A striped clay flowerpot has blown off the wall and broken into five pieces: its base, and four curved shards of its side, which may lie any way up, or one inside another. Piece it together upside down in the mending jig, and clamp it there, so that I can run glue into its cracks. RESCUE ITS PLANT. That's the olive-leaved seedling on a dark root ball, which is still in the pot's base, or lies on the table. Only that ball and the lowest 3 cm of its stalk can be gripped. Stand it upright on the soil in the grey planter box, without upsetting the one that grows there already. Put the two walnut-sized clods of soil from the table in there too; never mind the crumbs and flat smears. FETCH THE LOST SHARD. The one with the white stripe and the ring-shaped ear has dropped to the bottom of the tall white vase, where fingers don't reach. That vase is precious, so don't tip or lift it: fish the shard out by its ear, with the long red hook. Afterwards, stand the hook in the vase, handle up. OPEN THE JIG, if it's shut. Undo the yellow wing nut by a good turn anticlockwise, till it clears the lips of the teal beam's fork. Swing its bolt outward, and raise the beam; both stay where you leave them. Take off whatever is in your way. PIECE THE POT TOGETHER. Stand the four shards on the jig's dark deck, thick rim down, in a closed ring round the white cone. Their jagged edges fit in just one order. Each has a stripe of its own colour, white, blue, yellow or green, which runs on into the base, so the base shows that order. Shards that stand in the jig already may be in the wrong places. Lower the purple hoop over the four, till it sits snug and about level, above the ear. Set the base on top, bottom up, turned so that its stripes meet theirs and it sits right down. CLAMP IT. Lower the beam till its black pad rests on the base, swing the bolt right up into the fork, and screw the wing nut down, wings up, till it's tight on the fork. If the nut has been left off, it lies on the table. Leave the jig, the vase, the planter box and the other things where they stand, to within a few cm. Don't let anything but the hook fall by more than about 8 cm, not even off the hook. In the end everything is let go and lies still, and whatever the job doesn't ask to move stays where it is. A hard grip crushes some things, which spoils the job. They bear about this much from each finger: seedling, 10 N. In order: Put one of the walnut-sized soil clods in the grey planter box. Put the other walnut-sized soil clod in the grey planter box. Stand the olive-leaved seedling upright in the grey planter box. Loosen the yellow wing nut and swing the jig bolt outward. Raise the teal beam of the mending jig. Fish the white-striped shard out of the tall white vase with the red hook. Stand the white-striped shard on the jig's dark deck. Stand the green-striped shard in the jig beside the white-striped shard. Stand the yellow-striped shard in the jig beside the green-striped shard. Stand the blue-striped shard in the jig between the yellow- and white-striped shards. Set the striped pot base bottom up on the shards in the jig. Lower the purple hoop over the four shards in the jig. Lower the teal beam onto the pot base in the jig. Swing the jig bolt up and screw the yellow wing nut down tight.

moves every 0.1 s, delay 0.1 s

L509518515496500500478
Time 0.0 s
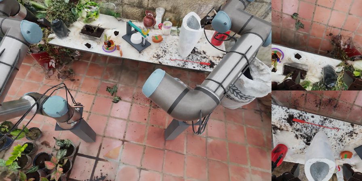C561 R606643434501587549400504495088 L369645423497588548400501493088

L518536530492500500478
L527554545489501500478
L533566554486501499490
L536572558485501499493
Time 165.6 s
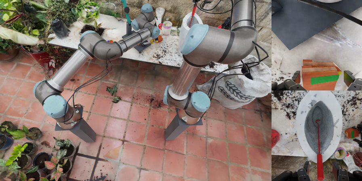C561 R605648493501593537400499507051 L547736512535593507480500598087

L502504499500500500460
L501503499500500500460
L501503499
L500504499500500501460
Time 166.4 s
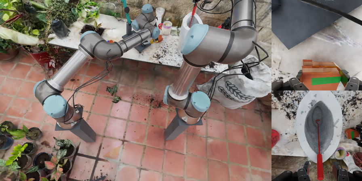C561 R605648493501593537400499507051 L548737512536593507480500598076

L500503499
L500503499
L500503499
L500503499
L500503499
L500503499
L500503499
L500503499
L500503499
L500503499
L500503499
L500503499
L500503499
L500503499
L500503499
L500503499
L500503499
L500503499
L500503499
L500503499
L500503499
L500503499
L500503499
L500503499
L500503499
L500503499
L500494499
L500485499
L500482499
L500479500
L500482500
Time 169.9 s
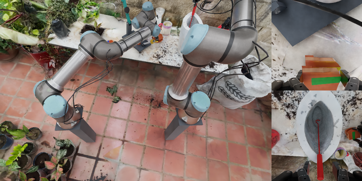C561 R605648493501593537400499507051 L548733512535594507480500598076

L501495501
L500495501
L500497501
hold
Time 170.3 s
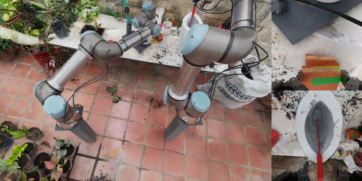C561 R605648493501593537400499507051 L548732512535594507480500598076

hold
hold
hold
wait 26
R482506498495514512474 L493477494514509501490
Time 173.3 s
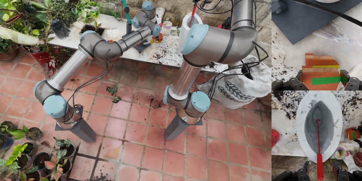C561 R605648493501593537400499507051 L548732512535593507480500598076

R463513496490527524474 L486455489528517503490
R446519494483541534474 L479430483542526507490
R434523492478549540490 L474412478552531511490
R428525491473554541482 L469404474557533516490
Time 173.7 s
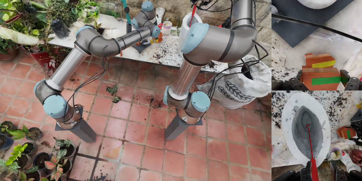C561 R598651493493595531405484526035 L546724511534592520492481598076

R425525491469556540500 L466399472559533521490
R424525491464557538500 L460401467559532527490
R424525491460557536500 L455403463559529531490
R424525491456556533500 L444421453558526536490
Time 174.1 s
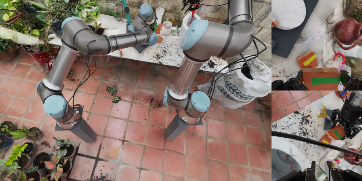C561 R581657490471594516436468570025 L538701505530579553524440576076

R424525491453555530500 L436438445558523540490
R424525491449553527500 L440458448548517535490
R424525491445551524500 L447474454539512530490
R424525491442549521500 L462484468525506520490
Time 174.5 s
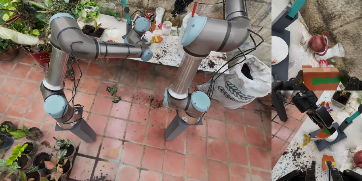C561 R563663488450586499482490598025 L525686493523556580557426535076

R424524491439547518500 L476491480515503512490
R436520492447538514500 L487494489508501506490
R448516494455529510500 L493496494504501503490
R465510496470519506500 L497496497
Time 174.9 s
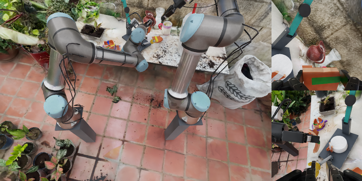C561 R545669486433573484517536592025 L518684487520545587568430521076

R479506498481511504500 L499497498
R488503499490506502500 L500497499
R494502500495503501500 L500498499
R497501500
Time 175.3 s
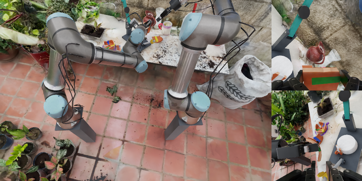C561 R539671485428566478526554580025 L518683487520544588569430519076

hold
hold
hold
hold
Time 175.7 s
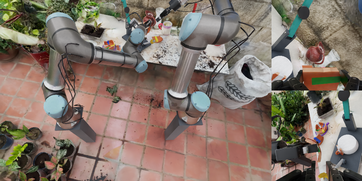C561 R538671485428566478527556579025 L517682487520544588569430519076

hold
R492507498
R484515495
R477522494501499501500
R473526492
R473525492
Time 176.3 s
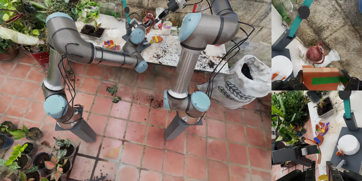C561 R535674484428565478526556579025 L518683487520544588569430519076

R474523492
R476521492
R478519493
R482515494
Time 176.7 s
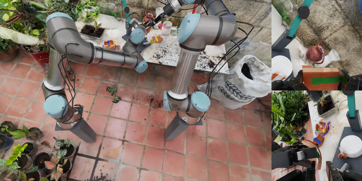C561 R529680483427565478526556579025 L518683487520544588569430519076

R486512495
R491508496
R494504497
R497502498500500500476
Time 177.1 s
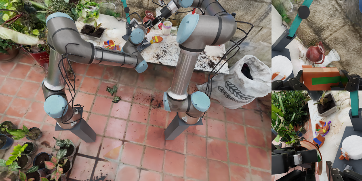C561 R525684481427565478525556579025 L518683487520544588569430519076

R498501499500500500476
R499500499500500500476
hold
R500500500501500500484
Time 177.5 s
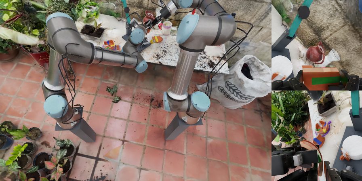C561 R524684481427565478525556579013 L518683487520544588569430519076

R500500500501500500492
R500500500500500500492
R500500500500500500492
hold
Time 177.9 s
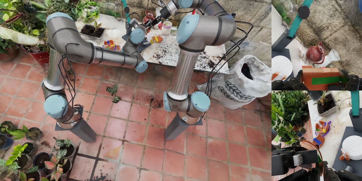C561 R524684481427565478526555579009 L518683487520544588569430519076

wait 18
L500500500500500500514
L500500500500500500512
L500500500500500500512
L500500500500500500512
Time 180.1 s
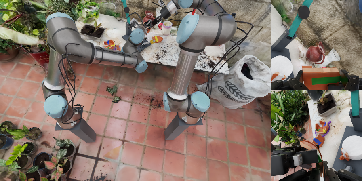C561 R524684481427565478526555579009 L518683487520544588569430519077

L500500500500500500510
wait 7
L493490487
L487480473
L481470457
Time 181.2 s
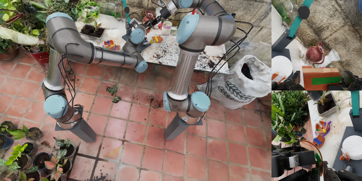C561 R524684481427565478526555579009 L517682486520544588569430519087

L479463445
R491500483514487498492 L478461435
R483500467528474497492 L479460428
R464501470539460495492 L482466436
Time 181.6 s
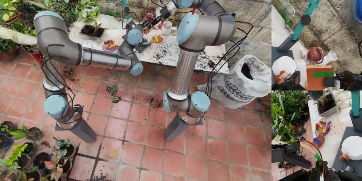C561 R524684481428566478524553582009 L513674474520544588569430519087

R449500480546450494492 L486473446
R438501500548444493492 L490482464
R431502517548439493492 L494489478
R431507533545436493492 L497494488
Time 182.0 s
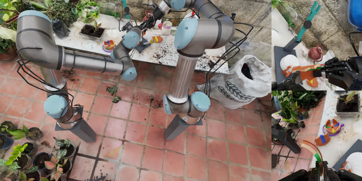C561 R513685475440577478491520598009 L509667461520544588569430519087

R432513542543434492492 L498497494
R440525549539432492492 L499499496
R448534553536430491492 L500500498
R460546554532428491492
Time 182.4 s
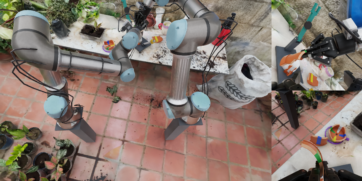C561 R498687485457588481441488580009 L508666459520544588569430519087

R470554555529427490492
R480558547523437491492
R486560538517448492492
R492559526511465495492
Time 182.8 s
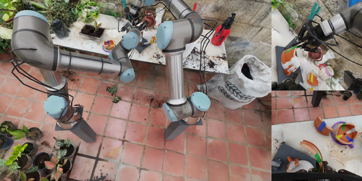C561 R490699498474595484407480530009 L509666458520544588569430519087

R496558516506478497492
R498549509503488498492
R500540504502494499492
R500528501
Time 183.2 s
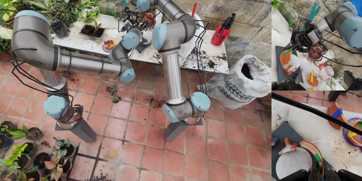C561 R488713503481597486402482506009 L509666458520544588569430519087

R500517500
R500509499
R500505499
R500503499
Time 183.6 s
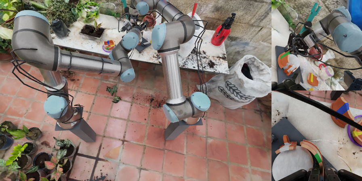C561 R488717503481597486402482504009 L509666459520544588569430519087

R500502499
hold
hold
hold
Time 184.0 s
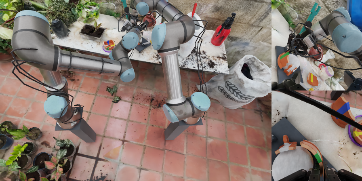C561 R488718503482597486402482504009 L509666459520544588569430519087

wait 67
R501503500499499500492
R502506499
R503507499498498500492
R503506500
R502505500
R502503501
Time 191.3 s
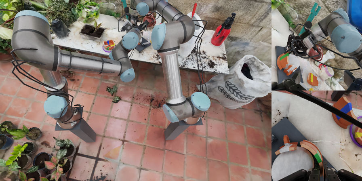C561 R489719503482597485402482503009 L509666459520544588569430519087

R503502502
R505501503
R507501504
R509501505
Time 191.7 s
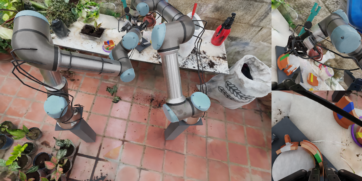C561 R489720503482597484402482502009 L509666459520544588569430519087

R508501505
R507500504
R505500503
R503500502
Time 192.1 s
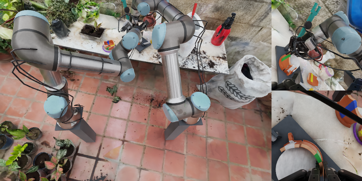C561 R491721504482597484402482502009 L509666459520544588569430519087

R501499501501500500516
R501499501501500500516
R500499500501500500516
R500499500500500500516
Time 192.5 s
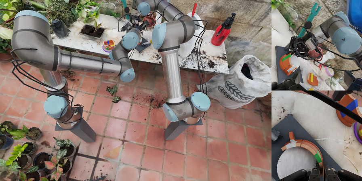C561 R492721505482597484402482502010 L509666459520544588569430519087

R500499500500500500513
hold
hold
hold
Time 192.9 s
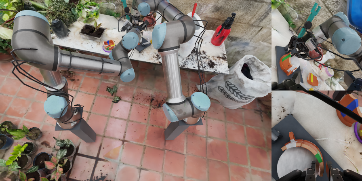C561 R492721504482597484402482502025 L509666459520544588569430519087

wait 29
R503484500505501499500
R506469500511502499500
R507464500512502499500
R506462500512502500500
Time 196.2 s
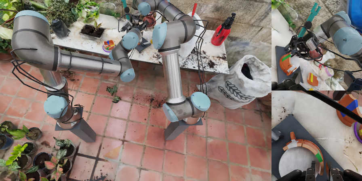C561 R492718505482598487402482502025 L509666459520544588569430519087

R525461498509501499500
R545459495506501498500
R564456493504500498500
R578454492503500497500
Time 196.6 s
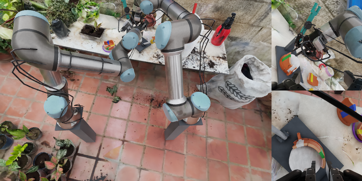C561 R498709504483598495401483502025 L509666459520544588569430519087

R584453490502500497500
R587452490501500497500
R588452489501500497500 L513500521491497492500
R589452489501500496500 L526501542481495484500
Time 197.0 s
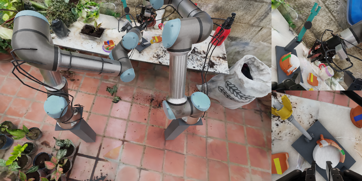C561 R517698503485599497401485502025 L509666459520544588569430519087

R589452489501500496500 L538504562472492477500
R590452489501500496500 L545508575465489473500
R590452489501500496500 L547521579461486472500
R590452489501500497500 L546532579459484472500
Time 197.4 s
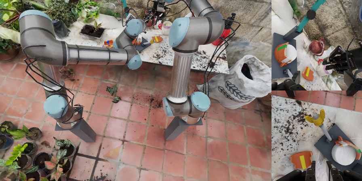C561 R538687500488599498401488502025 L517667471524557579556426537087

R575459490 L542549572458482474500
R561466491500500498500 L538562565457480475500
R541477494 L534574558457478478500
R525484496 L530582552456477480500
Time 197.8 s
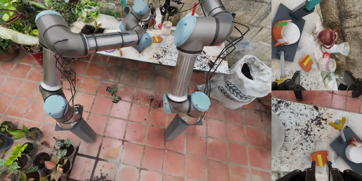C561 R557678498490600498400490502025 L528678489529575559532434568087

R513490498 L528586548456475483500
R506494499 L527589546456474485500
R503495500 L526590544456473488500
R501496500 L526590544456473491500
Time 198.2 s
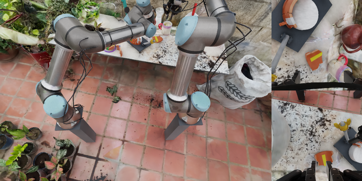C561 R561676498491600497400491502025 L535698501532588535508460592087

R501497500 L521576536462477494500
R500498500 L516562529469481496500
L509542519479487498500
L505526511487492499500
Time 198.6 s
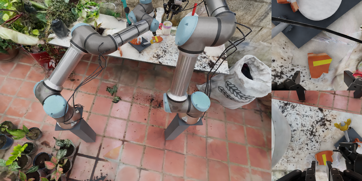C561 R562675498491600498400491502025 L541717510533594512487492599087

L502514506493495499500
L500507503497497500500
L500503501
L499502501
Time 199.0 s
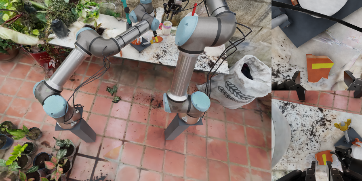C561 R562675498491600498400491502025 L542721512533594506482500598087

hold
hold
hold
hold
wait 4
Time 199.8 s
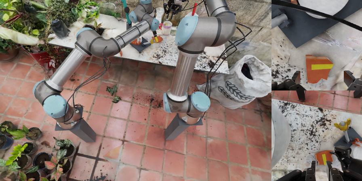C561 R562675498491600498400491502025 L542722512533594506481500598087

hold
L501498500
L501498500
L501498500
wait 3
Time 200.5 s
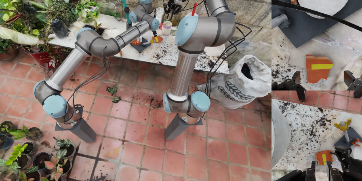C561 R562675498491600498400491502025 L542722512533594506481500598087

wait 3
L500502499
L500502499
hold
hold
